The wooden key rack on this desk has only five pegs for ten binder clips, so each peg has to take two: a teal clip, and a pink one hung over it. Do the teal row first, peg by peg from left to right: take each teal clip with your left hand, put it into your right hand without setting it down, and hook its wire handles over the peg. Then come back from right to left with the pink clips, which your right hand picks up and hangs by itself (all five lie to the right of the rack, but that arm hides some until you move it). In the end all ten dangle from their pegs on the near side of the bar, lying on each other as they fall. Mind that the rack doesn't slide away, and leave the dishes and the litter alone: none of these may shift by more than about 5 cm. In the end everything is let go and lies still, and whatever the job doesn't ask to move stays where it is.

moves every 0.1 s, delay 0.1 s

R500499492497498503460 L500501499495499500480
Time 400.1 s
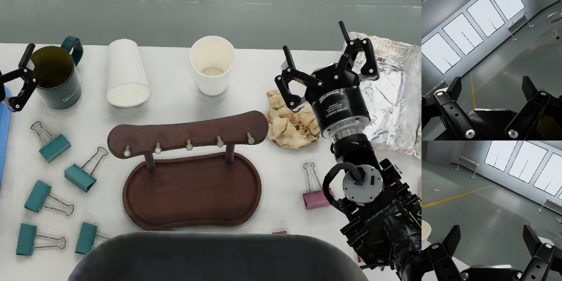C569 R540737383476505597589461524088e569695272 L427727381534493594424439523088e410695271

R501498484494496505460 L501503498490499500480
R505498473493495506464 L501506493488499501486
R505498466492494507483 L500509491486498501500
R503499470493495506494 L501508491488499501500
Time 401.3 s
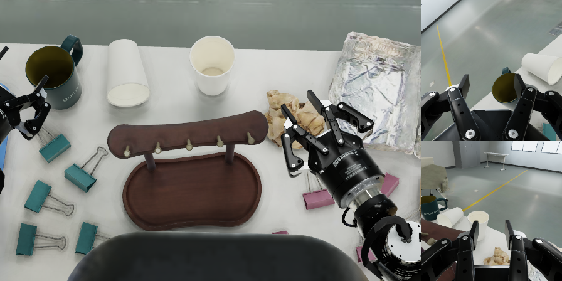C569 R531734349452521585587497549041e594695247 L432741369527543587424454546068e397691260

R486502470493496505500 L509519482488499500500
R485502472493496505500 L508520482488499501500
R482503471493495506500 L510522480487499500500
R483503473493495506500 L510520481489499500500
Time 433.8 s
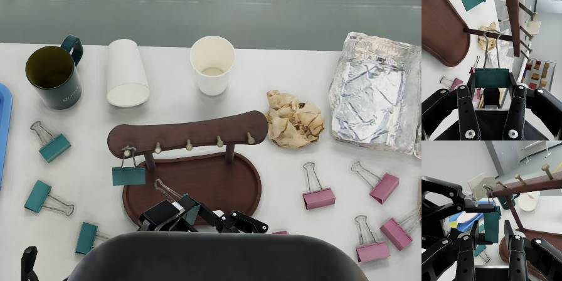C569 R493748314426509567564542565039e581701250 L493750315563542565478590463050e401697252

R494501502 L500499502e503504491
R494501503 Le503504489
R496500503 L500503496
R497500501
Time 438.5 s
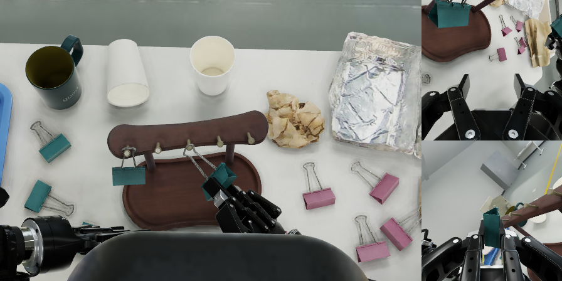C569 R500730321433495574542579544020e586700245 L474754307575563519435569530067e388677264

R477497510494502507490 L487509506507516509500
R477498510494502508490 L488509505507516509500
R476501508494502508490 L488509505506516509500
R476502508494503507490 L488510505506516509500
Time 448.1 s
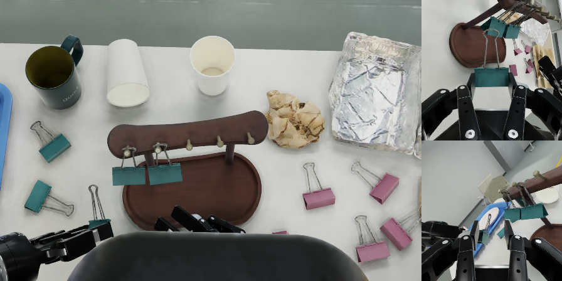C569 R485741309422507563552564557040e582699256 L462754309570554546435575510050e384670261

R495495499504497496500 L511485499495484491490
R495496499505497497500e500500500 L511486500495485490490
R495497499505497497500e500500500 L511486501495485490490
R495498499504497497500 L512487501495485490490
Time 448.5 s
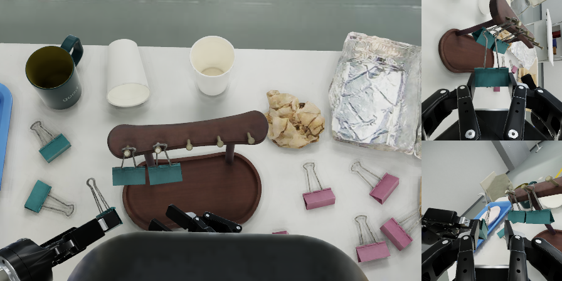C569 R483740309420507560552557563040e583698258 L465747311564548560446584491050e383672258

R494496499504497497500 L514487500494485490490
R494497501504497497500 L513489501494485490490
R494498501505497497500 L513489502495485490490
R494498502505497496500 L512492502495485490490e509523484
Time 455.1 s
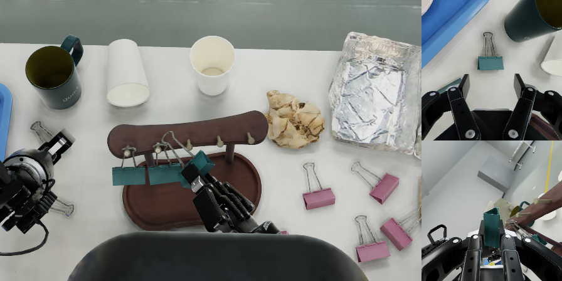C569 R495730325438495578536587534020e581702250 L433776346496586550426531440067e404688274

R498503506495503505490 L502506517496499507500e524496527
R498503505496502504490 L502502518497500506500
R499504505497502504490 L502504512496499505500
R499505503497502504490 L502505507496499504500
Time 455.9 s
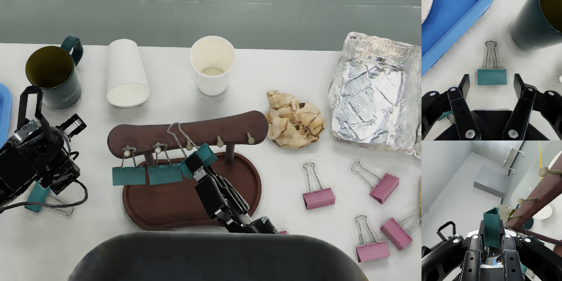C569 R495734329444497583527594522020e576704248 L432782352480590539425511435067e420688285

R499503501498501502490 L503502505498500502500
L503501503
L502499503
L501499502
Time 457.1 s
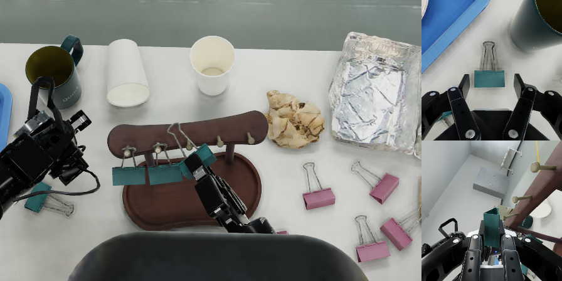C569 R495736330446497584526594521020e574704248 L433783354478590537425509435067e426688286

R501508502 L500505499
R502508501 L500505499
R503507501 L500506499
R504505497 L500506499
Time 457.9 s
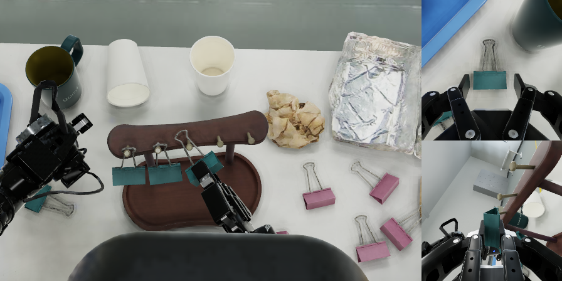C569 R498740328446496584526594521020e573705246 L433786354479590537425509435067e430690286

R504501496 L500503499
R505502495 L500503499
R505502495 L500503499
R504502496 L500502499
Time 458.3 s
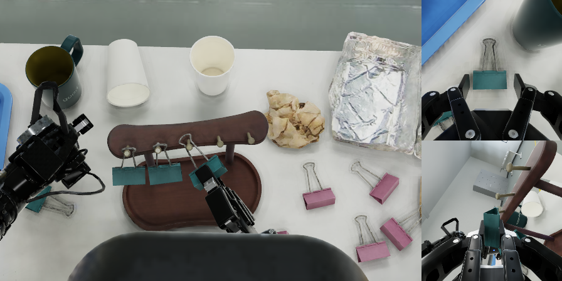C569 R499741326446496584526594521020e574705245 L433787354479590537425509435067e431690286

R502501498
hold
hold
hold
R500500499500500500520 L500501499500499500460
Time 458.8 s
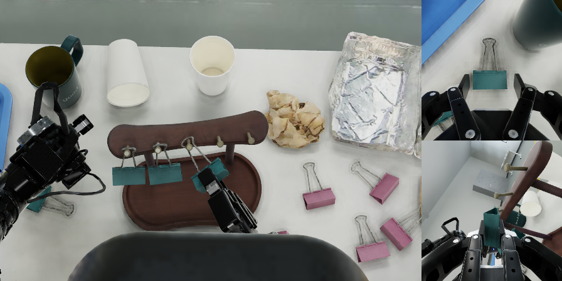C569 R500741326446497584526594521020e574705245 L433787354478590537425509435067e431690286

R500500499500500500520 L500501499500499500460
R500500500500500500517 L499501500500500500460
L499501499500500500460
L499501499500500500460
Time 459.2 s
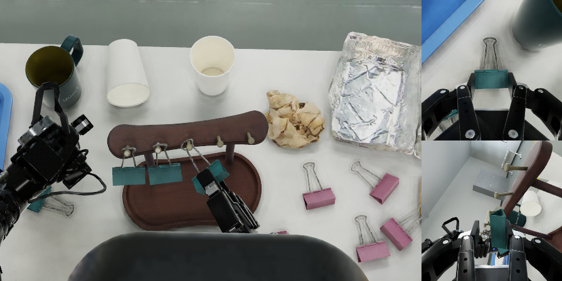C569 R500741326446497584526594521039e574705245 L433787354479590538425509435050e432690286

L499501499500499500460
hold
R500507500496500498500 L499490499
R500514500493500495500 L499480499
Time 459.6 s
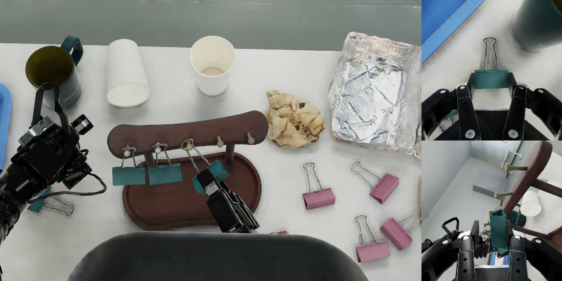C569 R500742326446499584527595518039e575705245 L434786353478590537425509434050e429690286

R500517500492500494500 L497478501505500497490
R500518501491500494500 L496482500508499494490
R502510496498498494500 L496484492510498491490
R504501491505496494500 L498481488513498489490
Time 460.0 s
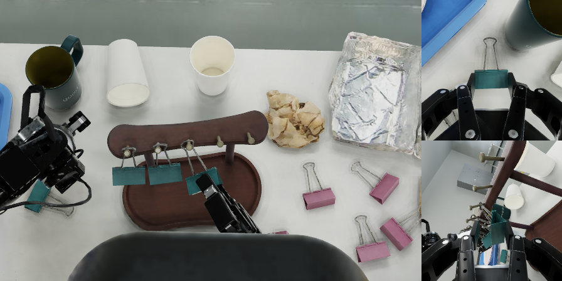C569 R500749325446512583535593510040e577704246 L435778353486588546427522436050e415688281

R503497488508495492500 L500480481513499488490
R500494486509495490500 L501479478513498488490
R495490488509495490500 L505478476512498489490
R492486490509495491500 L508478475511499489490
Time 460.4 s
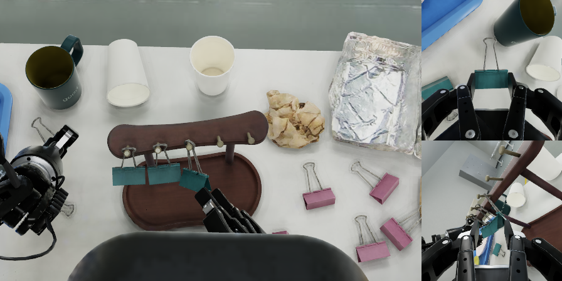C569 R499746319441510580546585524040e580703246 L439768345501578562435548441050e400687270

R494489495505496495500 L505486483507499493490
R493489496505497495500 L505486484506499494490
R489487495507496492500 L513478483509499491490
R489487496506496494500 L511482483508499492490
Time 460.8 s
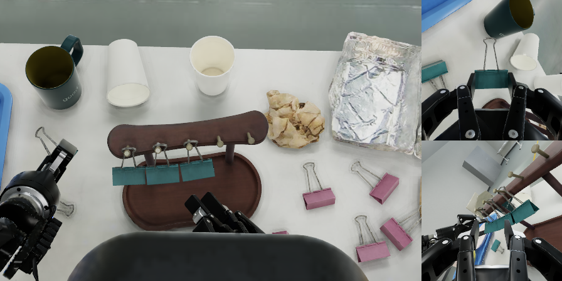C569 R495742316437509577553577534040e583701248 L443760338510569571443563447050e393687261

R489486498506497495500e501499502 L512483483507499493490
R487486497506496494500e500499502 L515477483508499492490
R486486496506496494500 L517477482508499491490
R487487498506496494500 L517478483507499492490
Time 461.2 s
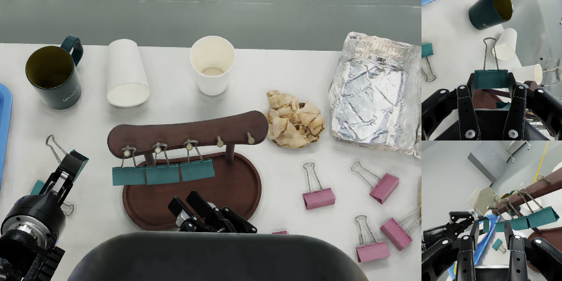C569 R490736315434508574558569544040e584700251 L449752331517559579452575454050e391687253

R486487499506496494500 L520476484507499492490
R486487499507496494500 L521475485507499491490
R485488500507496494500 L522476486506499491490
R485489502506496494500 L524475488506499491490
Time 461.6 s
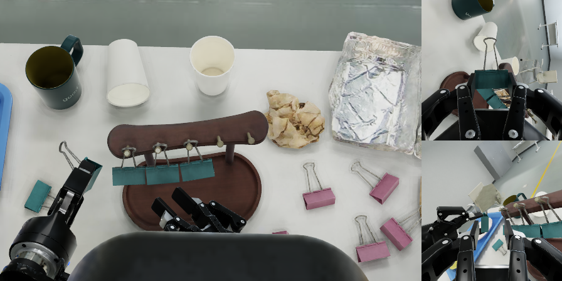C569 R484732314430509571561558553040e583699255 L457742325523549584462584461050e391689247

R485489502506496494500 L525474489506499491490e510513483
R486492504507496494500 L527476495505498490490e516518484
R487495505507496494500 L526482498502497489490
R489497505506497495500 L523483501502496491490
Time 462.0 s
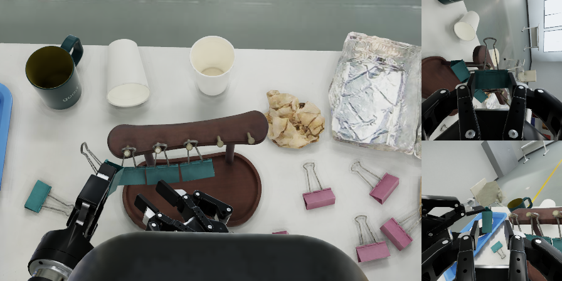C569 R479729316427509568563547562040e581699259 L468732322526540588475591466050e395694242

R492497503504498497500 L515487502502497494490
R491499506 L508493502501500497490e511509487
R489500509 L502496502e508506484
R489499509 L501502497
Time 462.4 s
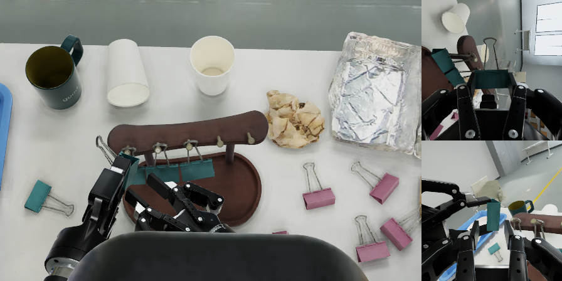C569 R475729318426509567564543564040e579698262 L471729323527538589480592467050e399698240

R491499506
R492500505 L500498501
R493500505 L500498501e505503491
R494499505 Le506504489
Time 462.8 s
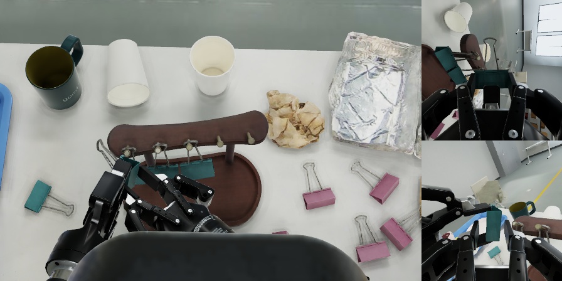C569 R473729321426509567563543564040e576699263 L471729323527537589480592467050e400698238

R494499505 L500502498
R494499505
R495499503
R497499501
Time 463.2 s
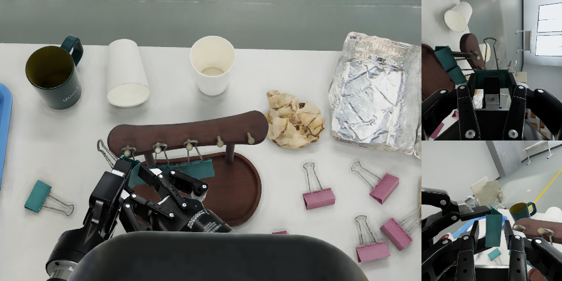C569 R471729322426509567563543564040e574699264 L471729323527538589481592466050e401699236

Le504502493
Le504502494
hold
hold
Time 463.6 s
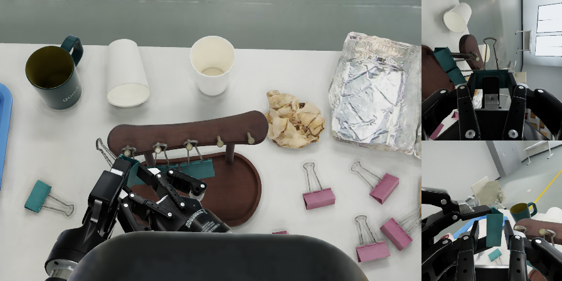C569 R471729322426509567563543565040e573699264 L471729323527538589481592466050e402699235

hold
hold
R500500500500500500460
R500500500500500500460
R500500500500499500474
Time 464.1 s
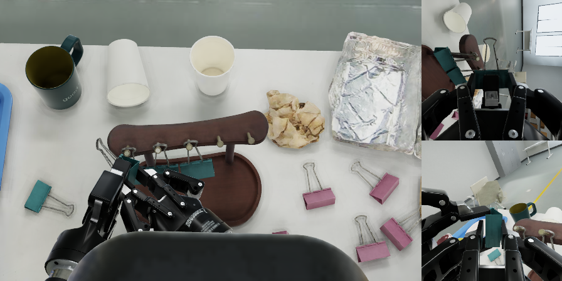C569 R471729323427509567564543564021e573699264 L471729323526538589481592466050e402699235

R498499498500499500480
R499499498500499500480
R499499498500499500480
R499499498
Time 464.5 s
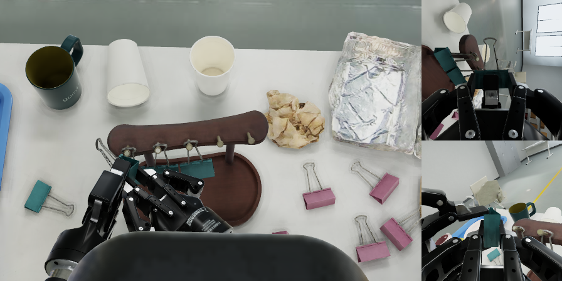C569 R471729323426510567564543564021e574699265 L471729323527538589481592466050e402699234

R499499499
R499499499
R499499499
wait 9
L500500500500500500519
L500500500500500500519
L500500500500500500516
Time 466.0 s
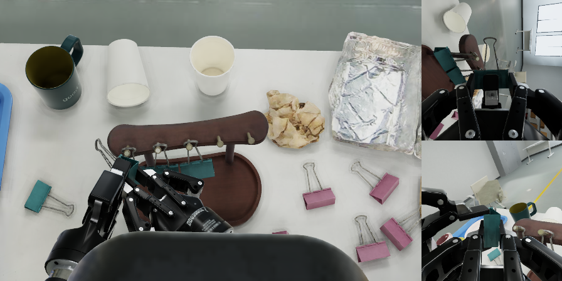C569 R470728321425509565562543566021e574699265 L471729323527538589481592467064e402699234

R503503504
R503503504
R502501502
hold
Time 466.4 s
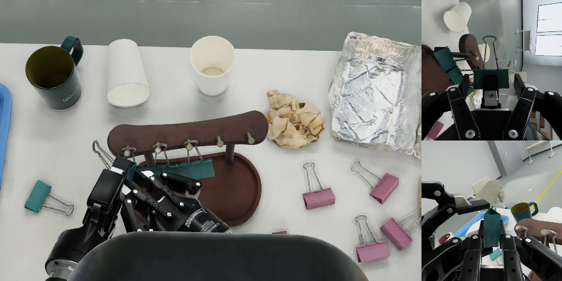C569 R470729322425509566563543565021e574699265 L471729323527538589481592467068e401699234

L496494487
L493488473
L494495479
R501500501498502502490 L496501492502503503500e497494487
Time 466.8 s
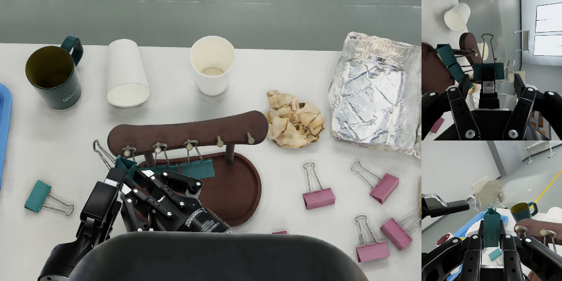C569 R470729322426509566563543565021e574699264 L470726316527538589481592467068e399696230

R502500501497503505490 L497499497506506506500e495494492
R503501500495503507490 L495502496508508510500
R505501500494504508490 L493503497509510512500
R509500501494505508490 L489504499509511513500
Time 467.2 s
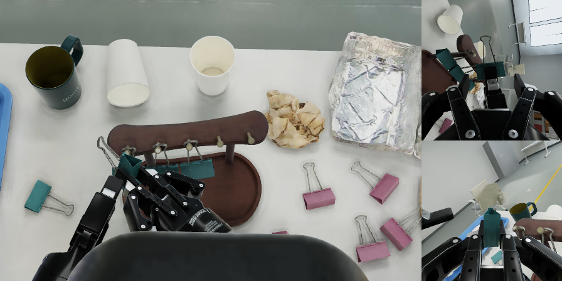C569 R472728323429506570562552559021e573700262 L468726315533530589467592481068e395692229

R511501501494504508490 L487504501509511513500
R514501502494504509490 L484505503509511514500
R517502503494504508490 L483505504509511514500
R519502503494504507490 L481506506508511515500
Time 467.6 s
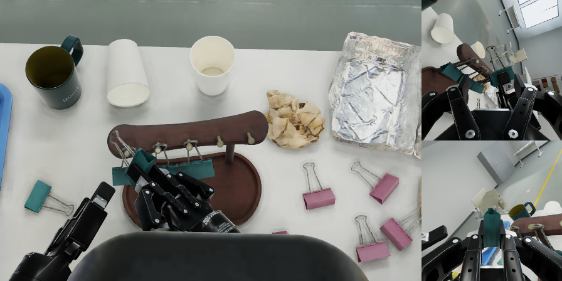C569 R478728325432503574557565550021e575701258 L463727316542525587449586500068e388685231

R520501503494505508490 L480507507507511515500
R520502504494505508490 L479507508507511515500
R521502504494504508490 L478508509507511516500
R522502504494504508490 L477509510506511516500
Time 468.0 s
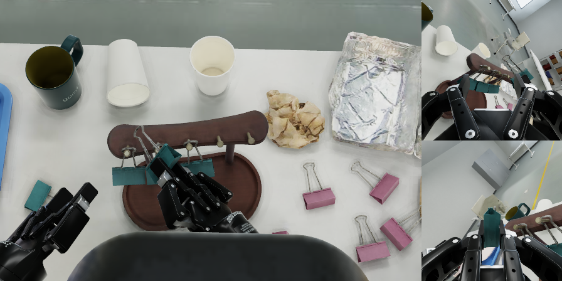C569 R486728327437501578551576540021e578702254 L456731319551526582434573518068e383678236

R522503504494504508490 L477510510506510515500
R521503504494504508490 L477510511506510516500
R521503503494505508490 L477511511505511516500
R520504503494505508490 L477511511504511516500
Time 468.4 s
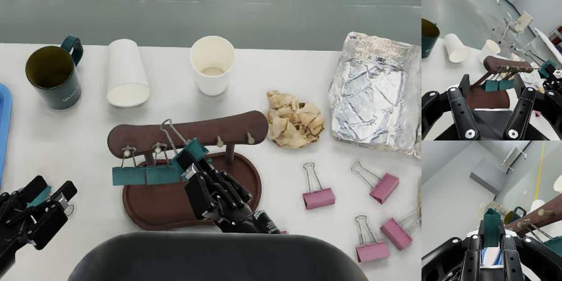C569 R495728329443500582544585531021e581702250 L447735323557532576424555535068e381674240

R518505503494504508490 L477512511504511516500
R517506503494504508490 L479512511504511515500
R516507502494504507490 L479513512503511515500
R514508502494504507490 L480513511503511516500
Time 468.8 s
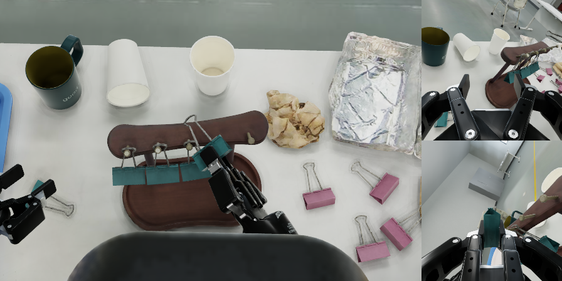C569 R502730330448500585534592521021e582702246 L439742327561541567421535550068e380671245

R512508502494504508490 L481513512503511516500
R508510501494504509490 L483513510502511515500
R505511500494504509490 L484513511502511514500
R501507499496503505490 L487514510502512514500
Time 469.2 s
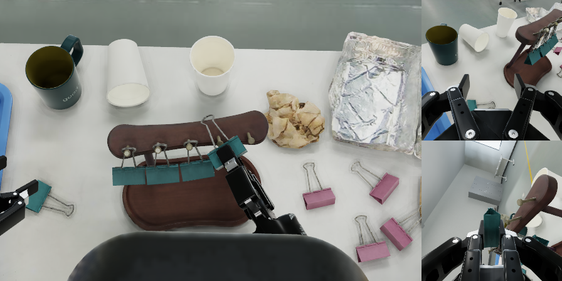C569 R507734332453501588524597512021e581703243 L431748330561553559425515564068e381671250

R499502498 L488514510502512515500
L490513509501511514500
L492513508501512514500
L494514507501512514500
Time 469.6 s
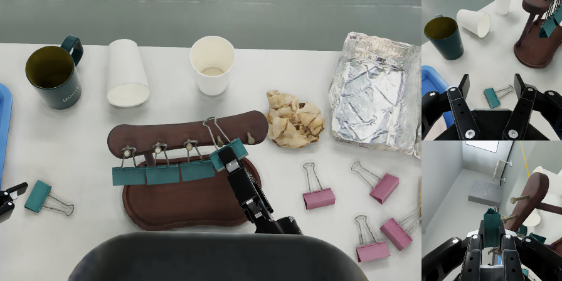C569 R507734331454501589522597510021e580703242 L426756332557565549436499577068e382671256

L495514507500512514500
L497514506500513513500
L498513506500513513500
L500513504499513513500e508496522
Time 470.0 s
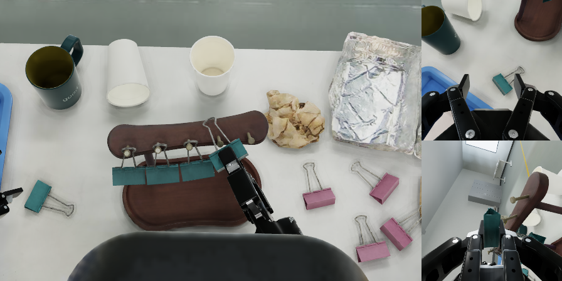C569 R507734331454501589522597510021e580704242 L424763333551577539453487587068e385672263

L501513504499513513500e509496523
L502510508501514512500
L504511505500514512500
L506513501499514512500
